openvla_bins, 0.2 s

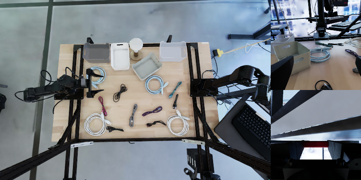R 908 81 765, 91 10 41, 3 -98 17, 50. L -206 -43 757, 100 -4 4, 4 100 -9, 80. Camera 924, 0 -18 -98

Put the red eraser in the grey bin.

120 127 126 128 129 128 29 128 128 128 128 128 128 255
